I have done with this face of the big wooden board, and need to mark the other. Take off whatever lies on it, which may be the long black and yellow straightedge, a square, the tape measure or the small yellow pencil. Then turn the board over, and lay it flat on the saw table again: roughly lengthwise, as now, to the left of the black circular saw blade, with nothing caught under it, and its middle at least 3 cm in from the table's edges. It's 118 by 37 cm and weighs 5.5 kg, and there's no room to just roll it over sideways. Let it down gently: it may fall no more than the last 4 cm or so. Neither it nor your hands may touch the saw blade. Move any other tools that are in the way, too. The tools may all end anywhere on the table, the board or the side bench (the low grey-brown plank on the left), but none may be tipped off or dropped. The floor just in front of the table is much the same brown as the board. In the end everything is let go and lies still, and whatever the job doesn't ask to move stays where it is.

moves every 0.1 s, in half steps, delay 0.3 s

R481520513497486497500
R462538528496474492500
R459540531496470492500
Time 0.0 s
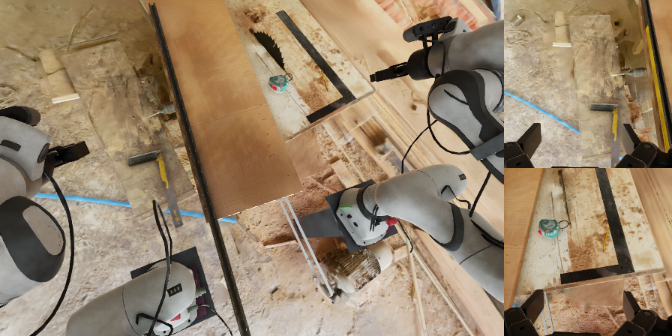C572 R623650373483590541593500538088e662599230 L417641297483585550593498536088e487602160

R451550541494464492500
R450556547493460489500
R457544543495466490500
R453544548495462490500
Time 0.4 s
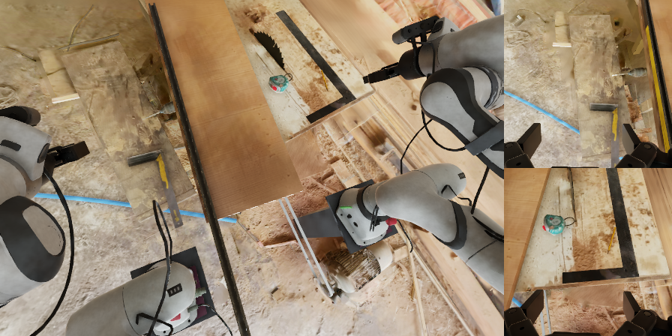C572 R618655375482591538589498546088e663595235 L417641297483585550593498536088e487602160

R452544554495460488500
R459536550495464490500
R454542553495462488500
R451546556495460488500
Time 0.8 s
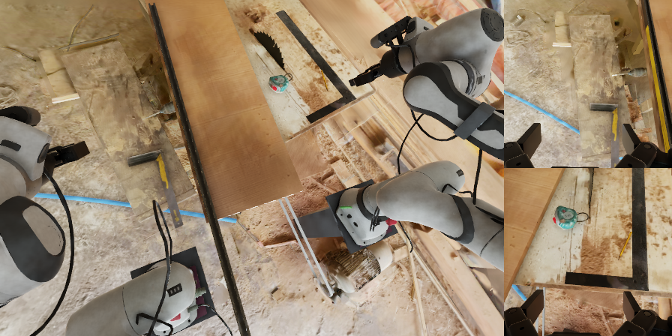C572 R611663380480593531579496561088e664586247 L417641297483585550593498536088e487602160

R457540550497464491500
R454544553495462490500
R449548555495460488500
R455540551497466491500
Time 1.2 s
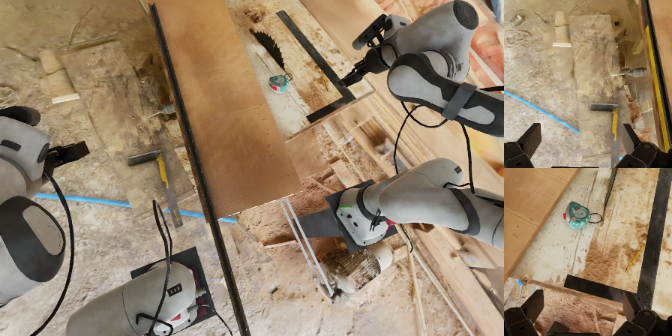C572 R604670385480595525566495575088e662580261 L417641297483585550593498536088e487602160

R450544553495464490500
R445548556494460492500
R452540552495466494500
R447546555494464492500
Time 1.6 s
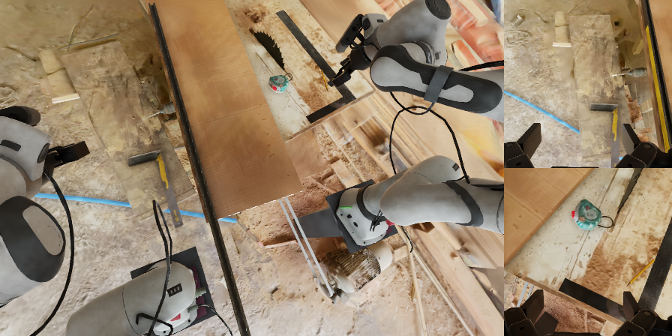C572 R598677390482596519552493585088e657575275 L417641297483585550593498536088e487602160

R444550558495460490500
R450542552496466492500
R447546555494464492500
R445550556495460490500
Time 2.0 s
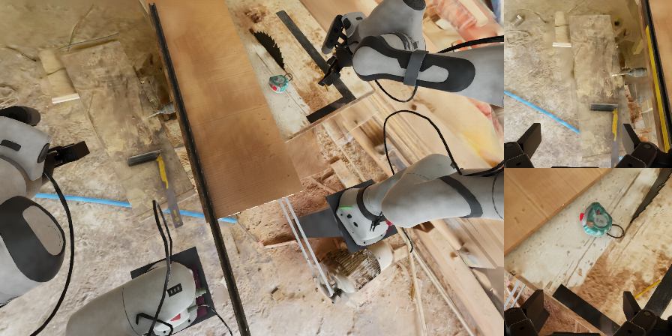C572 R591684395483598512535494593088e649573287 L417641297483585550593498536088e487602160

R453542548494466492500
R451548550493464489500
R447550550491460489500
R453542544492464491500
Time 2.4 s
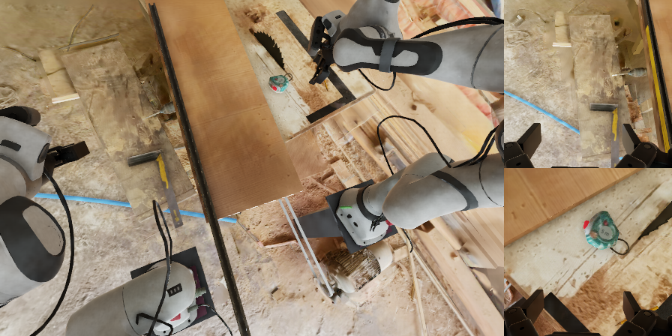C572 R583691401486599508518495598088e639574299 L417641297483585550593498536088e487602160

R448546547492462491500
R444552545490460491500
R450544539490466491500
R450552539490464491500
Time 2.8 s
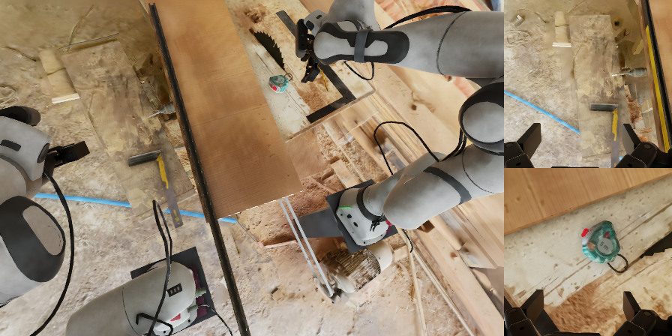C572 R577699407490599503500497600088e628577309 L417641297483585550593498536088e487602160

R453556538490464491500
R458554533492466493500
R469552526491472495500
R479548519492480498500
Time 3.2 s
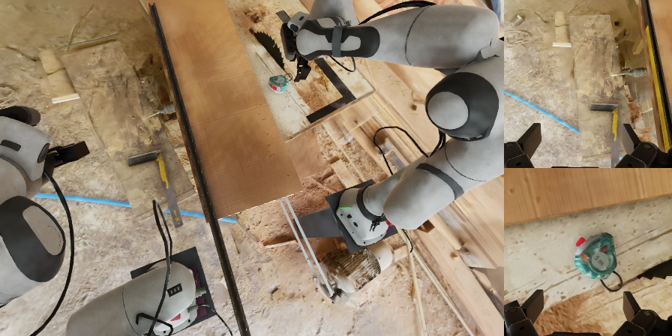C572 R571706412496600499483500598088e619582317 L417641297483585550593498536088e487602160

R485540514494484498500
R489530509494488500500
R489522509496490501500
R489518507496492501500
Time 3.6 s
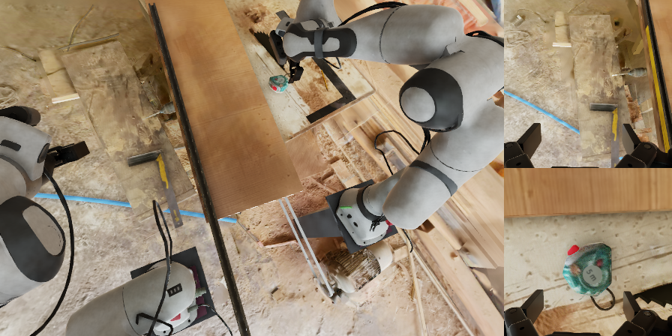C572 R567715415500600497470503595088e612588323 L417641297483585550593498536088e487602160

R489516507497492501500
R490516505497492501500
R490516505497492501500
R491512508497494503500
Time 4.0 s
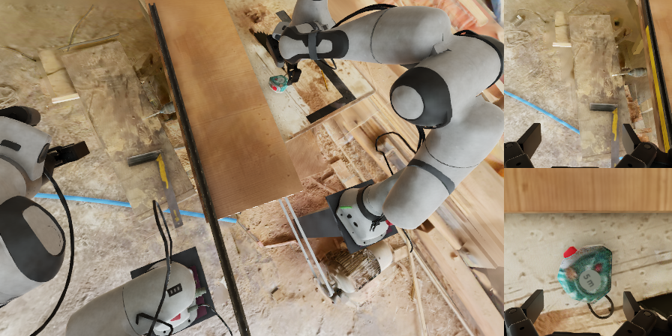C572 R566719415502600495467505594088e610590326 L417641297483585550593498536088e487602160

R491508508499494504500
R493504508
R494500506
R492498506
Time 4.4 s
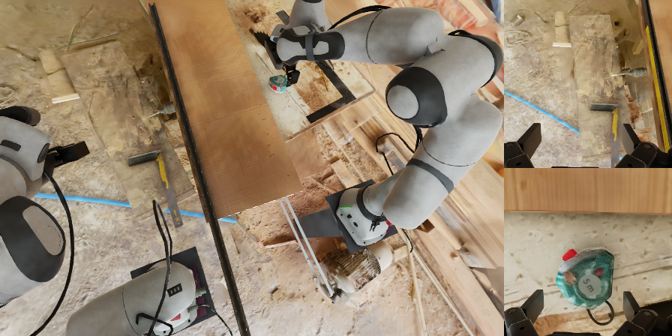C572 R566721415503600494465506593088e609592327 L417641297483585550593498536088e487602160

R492498506
R492498506
R494500505
R497502503
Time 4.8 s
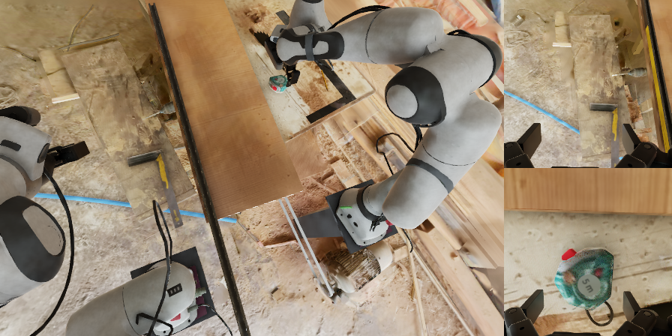C572 R566722415502600494463506593088e609592328 L417641297483585550593498536088e487602160

hold
hold
hold
hold
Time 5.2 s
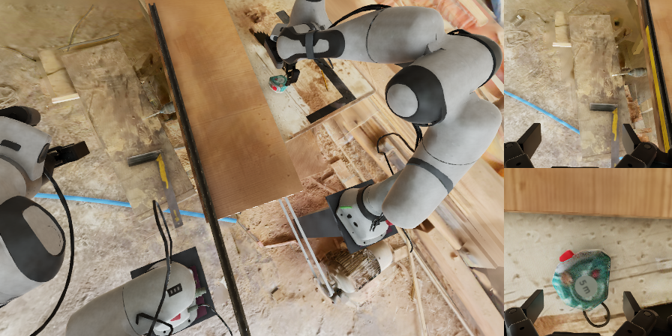C572 R565722416501600494463506593088e609592328 L417641297483585550593498536088e487602160

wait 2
R497520491499508497500
R493540481499514497500
R493556481499514497500
R497564482501512498500
R500554485501510498500
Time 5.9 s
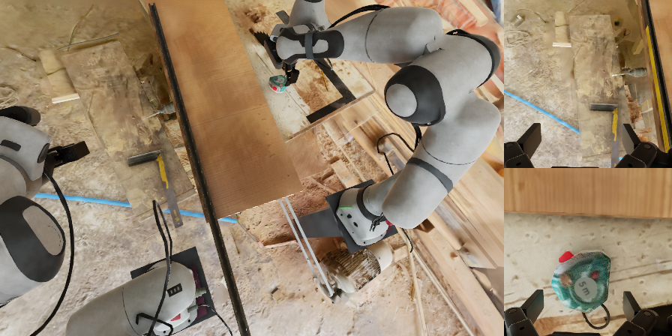C572 R564723416501600494463506593088e609593329 L417641297483585550593498536088e487602160

R504540489501510498500
R504534489501508498460
R504534489501508498460
R504536489501508496460
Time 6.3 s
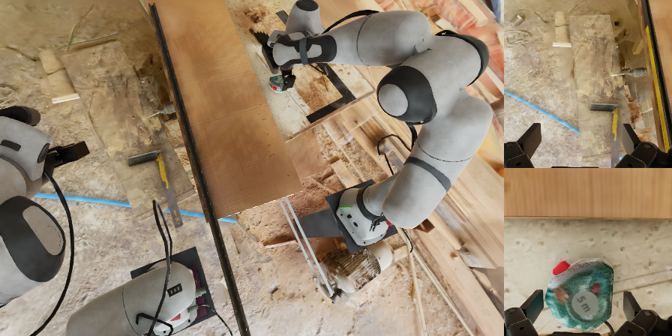C572 R563729415500600493466506594088e607595330 L417641297483585550593498536088e487602160

R506542487501508496460
R508546488501508496460
R511548485501508496460e487512507
R500500500500500500460
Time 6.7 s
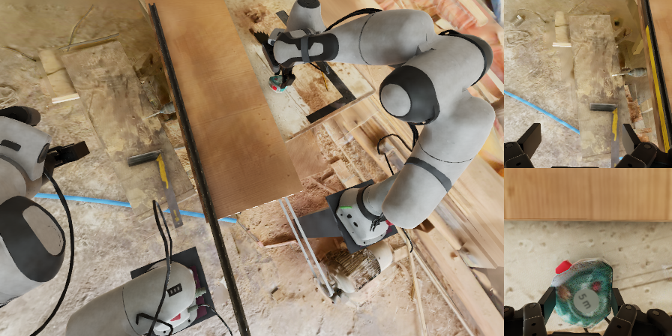C572 R563726415499600493466506594060e607594330 L417641297483585550593498536088e487602160

R500500500500500500464
R501500498500500500474
R501500498500500500484
R504488495501502498540
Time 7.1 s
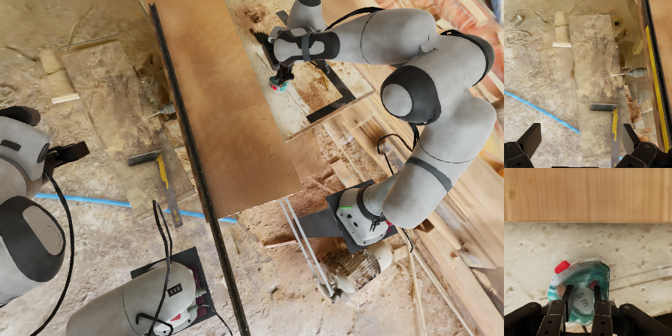C572 R562725416499600494466506594021e608594329 L417641297483585550593498536088e487602160

R507474492499504496540
R509460490499504496540
R515448486500506494540
R518454483498506493540
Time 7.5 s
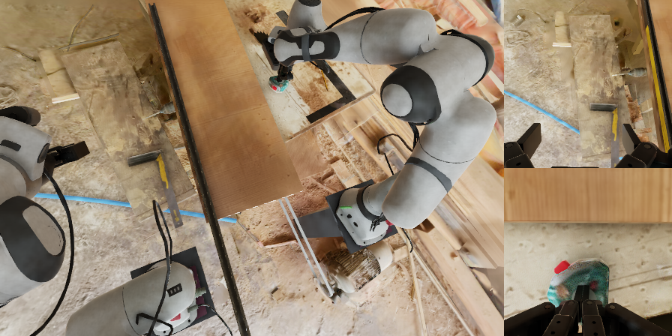C572 R562725416499600494466505594007e608594329 L417641297483585550593498536088e487602160

R519464481499506491540
R521476481499506491540
R521484481499506491539
R521488481499504491530
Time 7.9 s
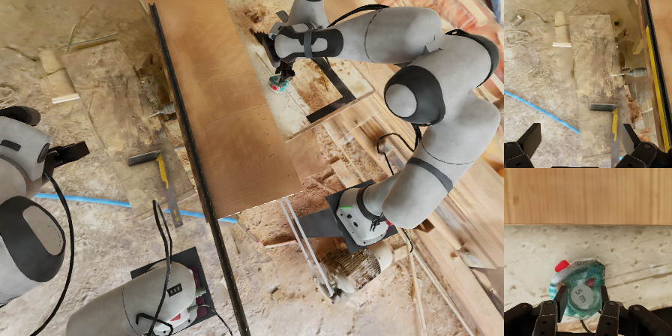C572 R561721416498600494466504594044e609592328 L417641297483585550593498536088e487602160

R521488481499504491521
R516488482498504493511
R511490485
R507494490
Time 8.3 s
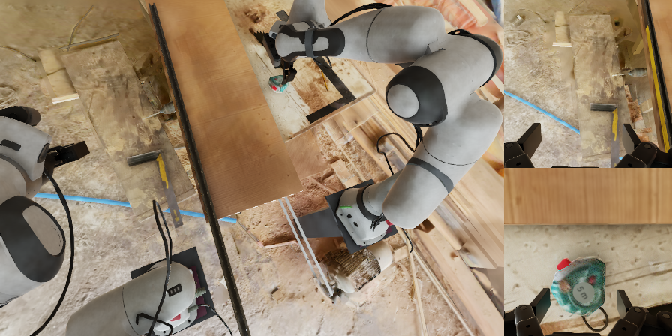C572 R562720416499600494467505594081e609592327 L417641297483585550593498536088e487602160

R506498495
hold
hold
hold
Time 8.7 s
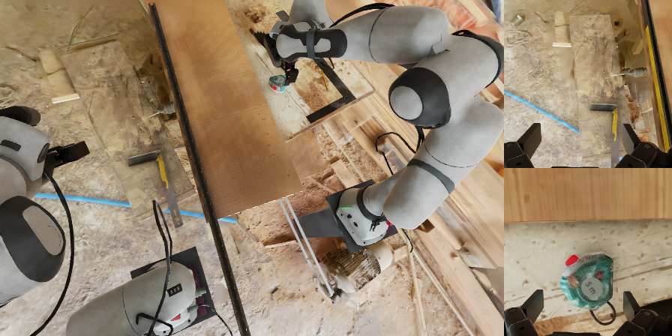C572 R564718414501600494469507595088e610591326 L417641297483585550593498536088e487602160

R497502503
R497502503
R497502503
R497502503
R497502503
R497502503
R497502503
R496520505502504501500
R496540507502508501500
R494560506502512501500
R494574505502512501500
R493574502501510503500
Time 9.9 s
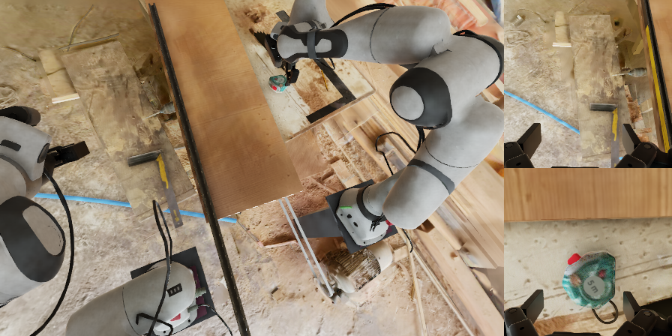C572 R564719414501600493470507595088e610591326 L417641297483585550593498536088e487602160

R489568501501508503500
R489552503501506504500
R487538502501504504500
R488522505501504504460
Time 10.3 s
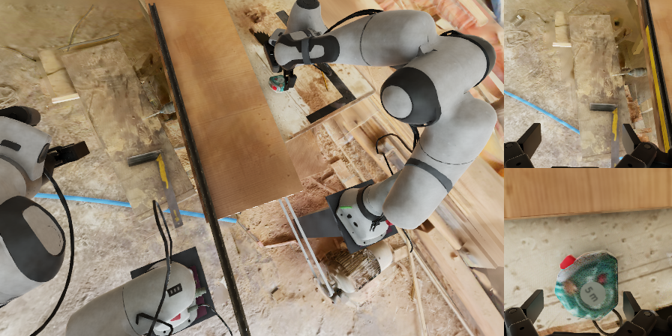C572 R565727414503600494473507596088e607594329 L417641297483585550593498536088e487602160

R488514505503504505460
R487508507502504507460
R488508505502504507460
R488508505500504506460
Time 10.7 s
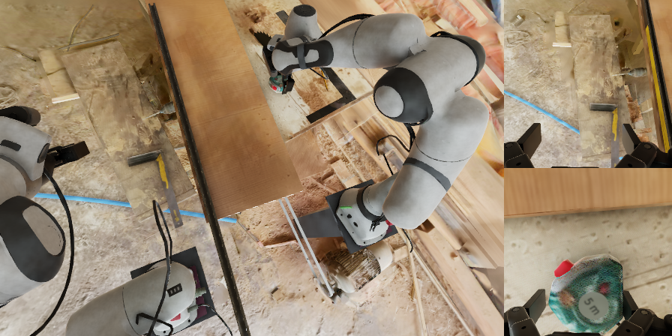C572 R565732413504600493474507596081e605596330 L417641297483585550593498536088e487602160

R488508505501504504460
R491508503
R493508502
R495508503
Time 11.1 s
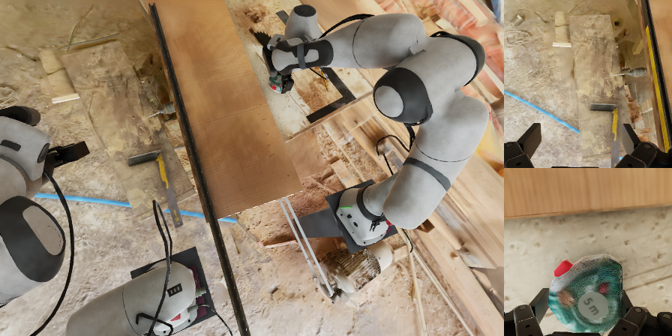C572 R565732414503600494475507597077e605596330 L417641297483585550593498536088e487602160

R496508501
R497478503
R497448503
R496418505
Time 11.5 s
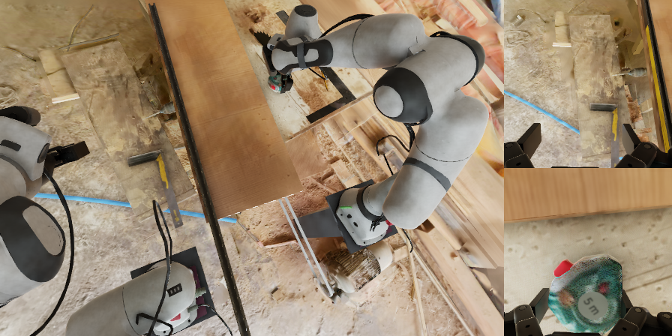C572 R564732414502600494476506597077e605596330 L417641297483585550593498536088e487602160

R498390506
R504402499
R512424495
R519452493
R521472492498500493490
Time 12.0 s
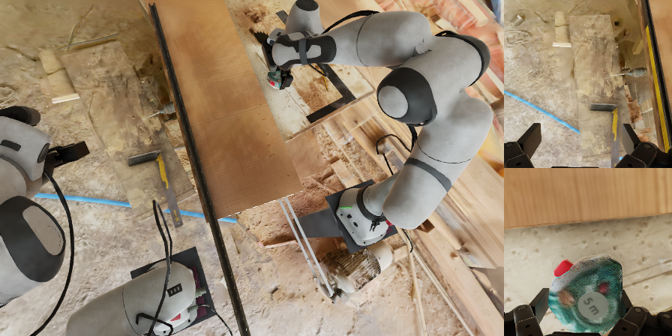C572 R562726416499600495476505597077e606594329 L417641297483585550593498536088e487602160

R521478492498500493490
R516480495
R510480495
R504486495
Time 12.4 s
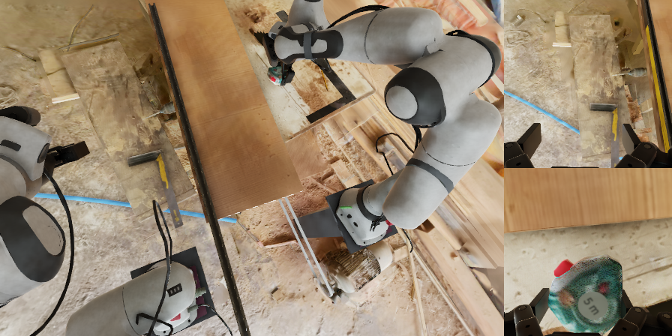C572 R562721415499600495476505597077e608592327 L417641297483585550593498536088e487602160

R499492496
hold
R501504498
R503506499
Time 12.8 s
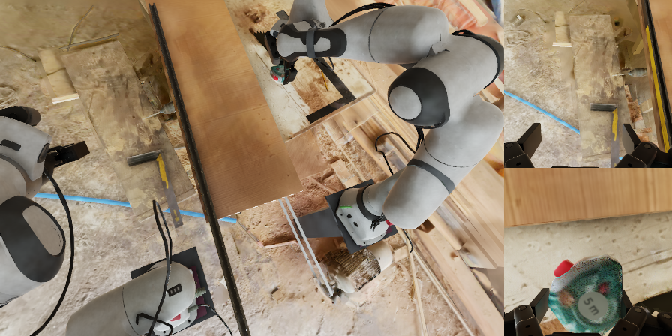C572 R564718415501600494476506597077e609591326 L417641297483585550593498536088e487602160

R502504501
hold
hold
hold
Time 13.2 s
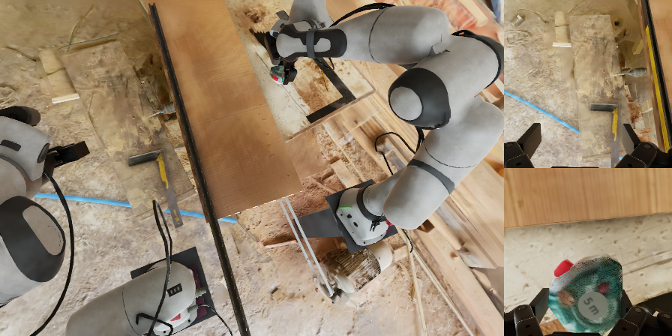C572 R564718415501600494476506597077e609591326 L417641297483585550593498536088e487602160

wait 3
R526502517
R554502527
R571502535
R584504541
R588504540
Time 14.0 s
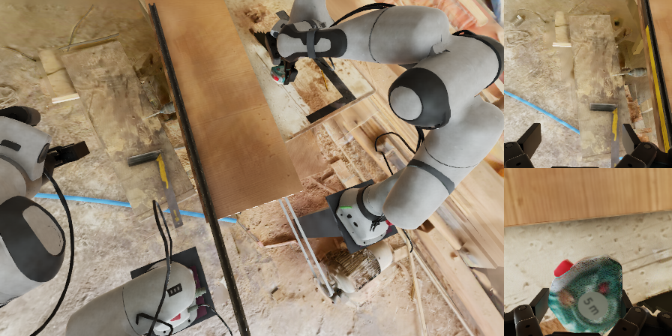C572 R565718415501600494477506597077e610591326 L417641297483585550593498536088e487602160

R582502538499494502490
R580506538499494502490
R579510537499494504490
R573514533499494504490
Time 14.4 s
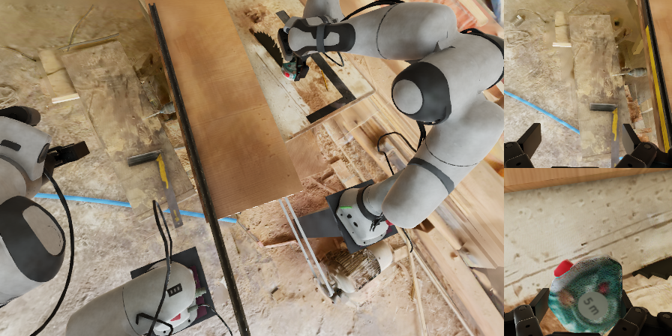C572 R578718421502600494478506597077e613590328 L417641297483585550593498536088e487602160

R563540528499494504490
R551566524499494504490
R532574518501494504490
R515582513501494504490
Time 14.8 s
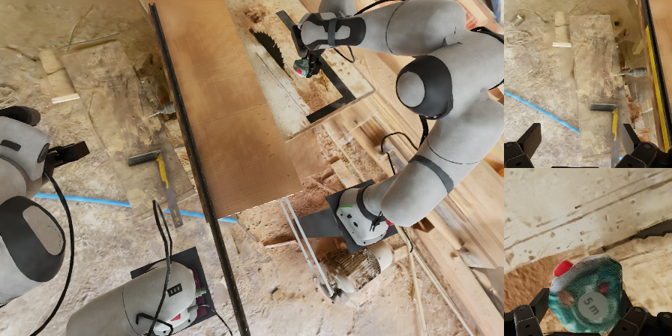C572 R591718426502600494478506597077e616591331 L417641297483585550593498536088e487602160

R500582508501496504490
R491560508500496506514
R487538507500496506511
R489520507500496506511
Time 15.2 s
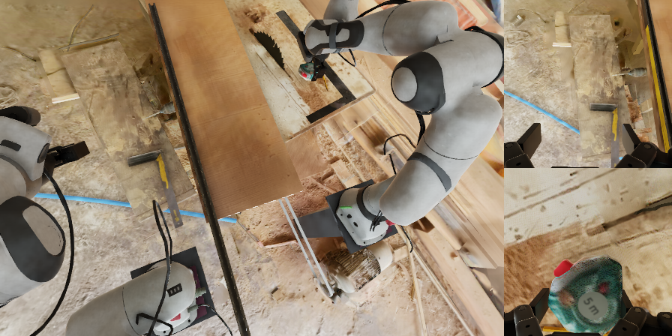C572 R598727428503600494477506597077e616593334 L417641297483585550593498536088e487602160

R489510509500496506505
R489510507498496506500
R490510505498496506500
R492510506498498506500
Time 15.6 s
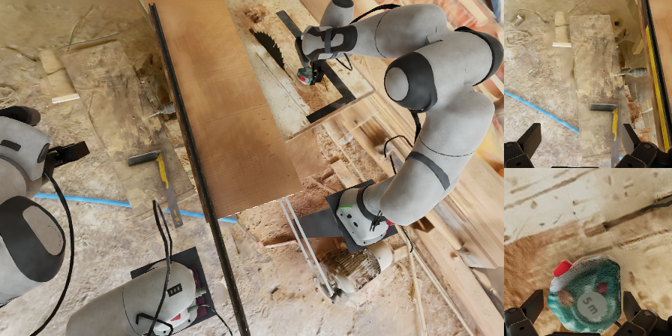C572 R598732428504600495477506597088e614596336 L417641297483585550593498536088e487602160

R496510507
R498510506
R499508504
R497506501
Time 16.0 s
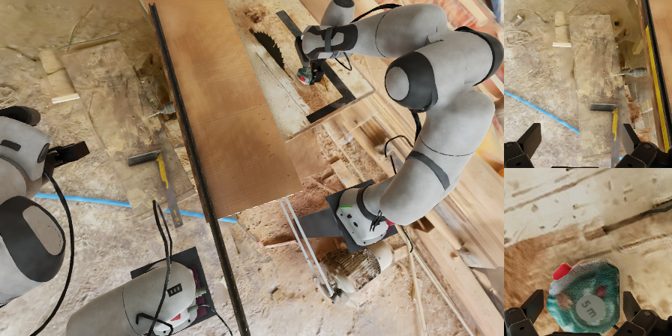C572 R597732428501600494476506597088e614596337 L417641297483585550593498536088e487602160

R497456503
R498406506
R493364496501512503500
R489336482503524505500
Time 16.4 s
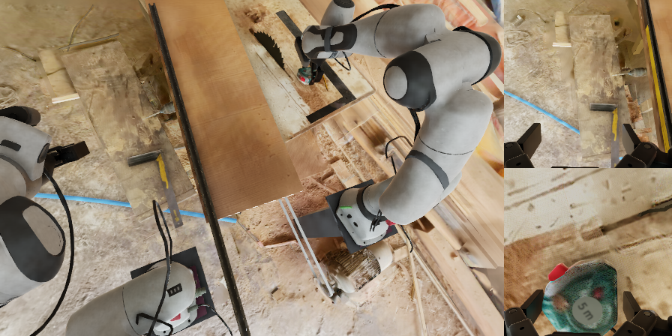C572 R596733429501600494475506597088e615596337 L417641297483585550593498536088e487602160

R477356453503532505500
R464390428501532503500
R458428407499532502500
R474462416499524497500
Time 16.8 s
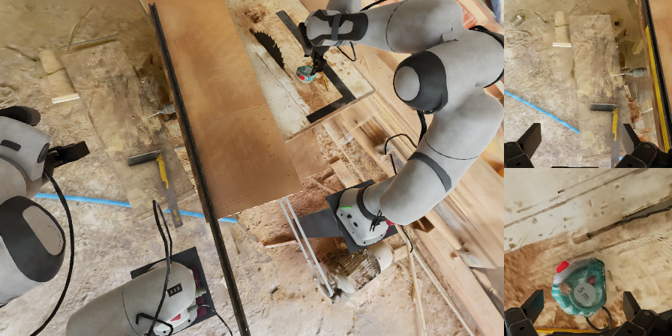C572 R593718432496600497480502598088e617592333 L417641297483585550593498536088e487602160

R476480415499524497478
R474488416501526498478
R464490413504528499481
R473490427504522499491
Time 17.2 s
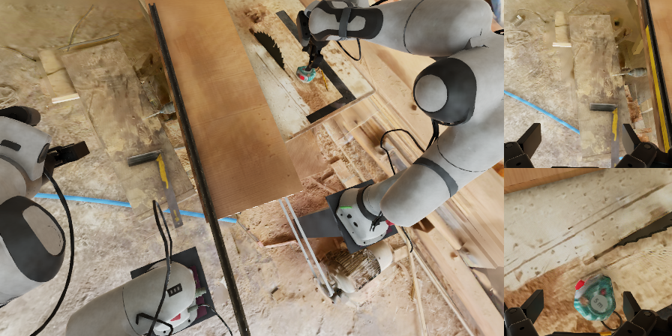C572 R584706425492600498492501600086e620585324 L417641297483585550593498536088e487602160

R469488423504522499500
R466488420504524501500
R458488414506528502500
R471488426506522502500
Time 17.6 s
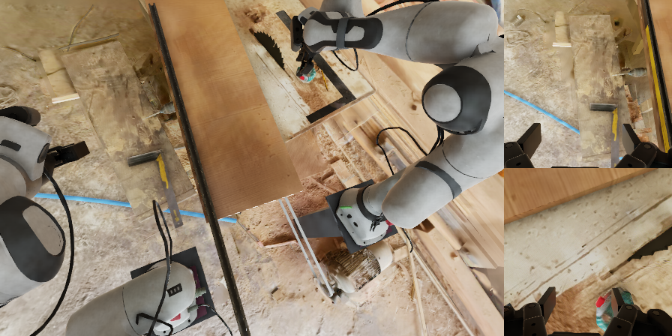C572 R576706417491600500502501600065e621582319 L417641297483585550593498536088e487602160

R468488423506522502500
R466488422506526502500
R457488415505528504500
R468488427504522501500
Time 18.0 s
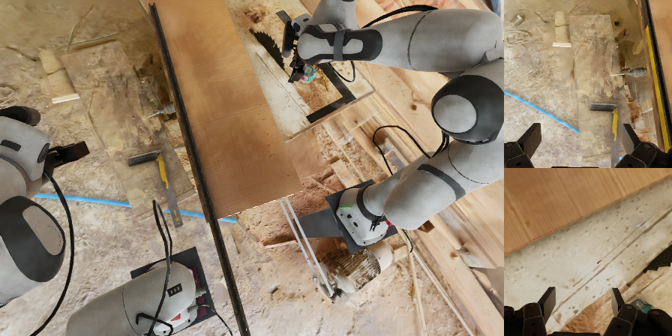C572 R568706408488599502513499599065e621580314 L417641297483585550593498536088e487602160

R467488425506522502500
R465488424505524504500
R459490418505528504500
R472490428505522504500
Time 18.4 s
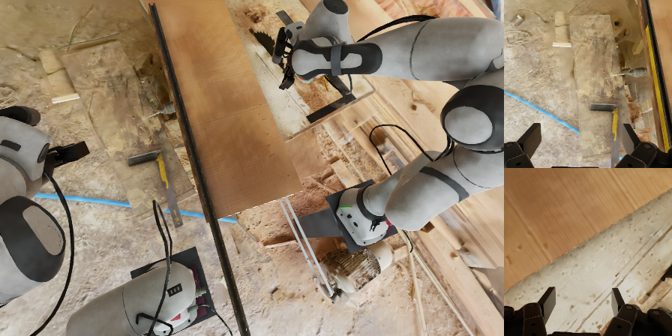C572 R560705400487599505523498597065e622578310 L417641297483585550593498536088e487602160

R470490428505522504500
R466490427505524504500
R458490420505528504500
R471490432505522504500
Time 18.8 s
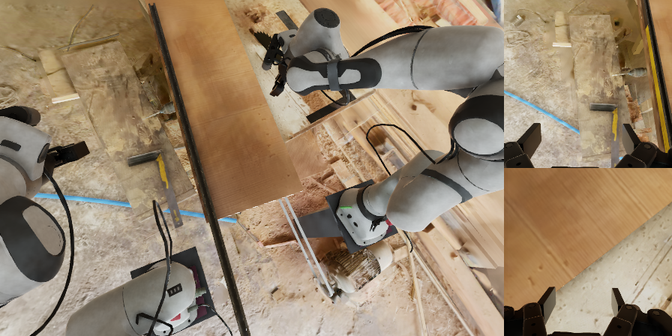C572 R552705391485598508533497594065e623577306 L417641297483585550593498536088e487602160

R468490429505522504500
R468490429505524504500
R460490420505528506500
R470492434505522504500
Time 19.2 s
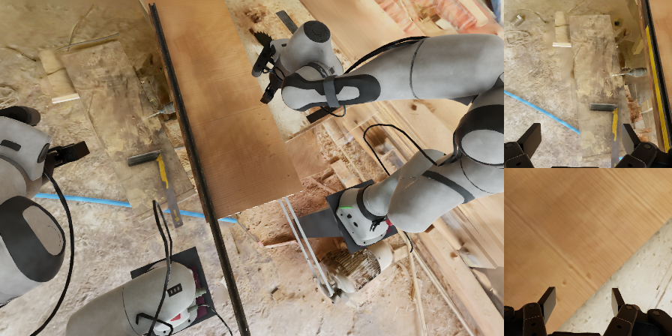C572 R543704383484598512542496591065e623577303 L417641297483585550593498536088e487602160

R469492432505522504500
R467492431505524506500
R461490425505528506500
R474492437505522506500
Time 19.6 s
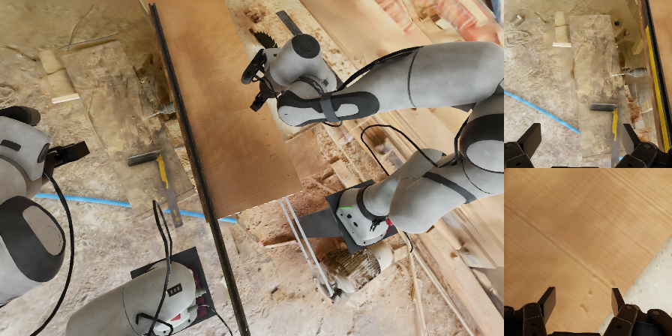C572 R535704374483597515551496586065e622576301 L417641297483585550593498536088e487602160

R472492437505522504500
R468492435505524506500
R458492428506528506500
R468494442505522504500
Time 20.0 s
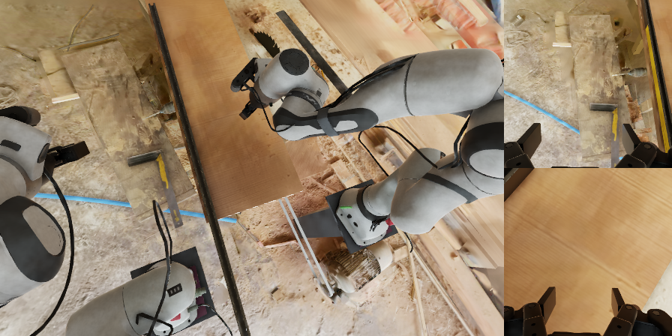C572 R527703365482597519560496580065e621576300 L417641297483585550593498536088e487602160

R463494444505522504500
R458494447505524504500
R448494440507528504500
R461498452506522502500
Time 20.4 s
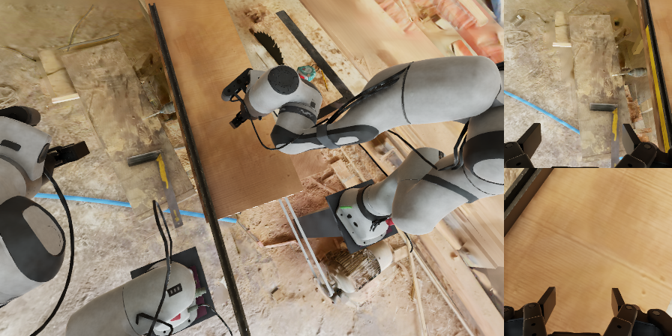C572 R520702356481596522568496573065e620576298 L417641297483585550593498536088e487602160

R459502450504524501500
R459502451506526500500
R450500445506528500500
R461500456506522500500
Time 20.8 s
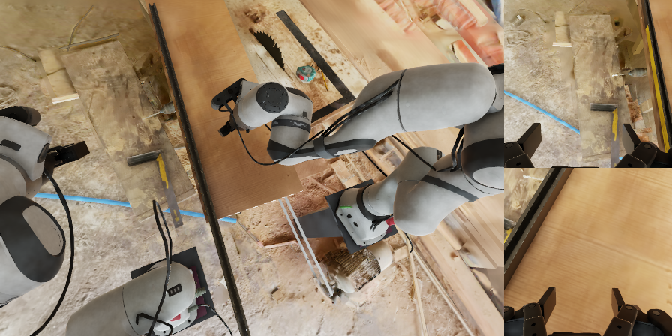C572 R511701347479594526575498566065e618577296 L417641297483585550593498536088e487602160

R459500456506524500500
R457500455508526500500
R449498448508530500500
R461498458508524500500
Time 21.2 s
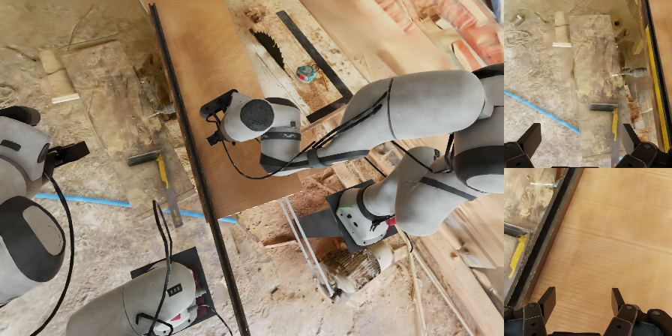C572 R503701338480594528581500559065e613578295 L417641297483585550593498536088e487602160

R456502459508524500500
R454506460510526501500e456522499
R450506459510528501500e450524499
R456506465510524501500
